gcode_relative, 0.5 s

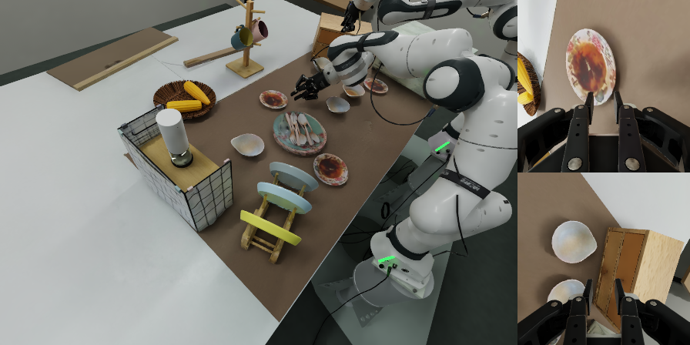R 733 -260 259, 38 -41 -83, 57 -61 56, 30. L 694 128 66, 57 39 -73, -58 -43 -69, 28. Camera 263 988 723, 31 -50 -81, -74 -66 11

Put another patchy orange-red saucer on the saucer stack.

T1 G91 G1 X0.0 Y0.0 Z0.0 A0.0 B0.0 C0.0 S29.4
T2 G91 G1 X-1.1 Y-0.2 Z-3.0 A0.2 B-0.2 C-0.2 S27.4
